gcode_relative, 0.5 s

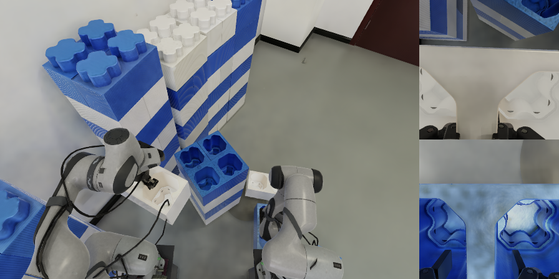R 264 -375 198, -4 1 -100, 100 -7 -4, 69. L 249 265 896, 0 0 -100, -42 -91 0, 28. Camera -87 -13 1752, 55 3 -83, 4 -100 -1

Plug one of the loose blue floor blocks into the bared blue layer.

T1 G91 G1 X-0.1 Y0.4 Z-17.0 A-0.1 B0.3 C0.1 S70.1
T2 G91 G1 X0.0 Y0.0 Z0.0 A0.0 B0.0 C0.0 S0.2
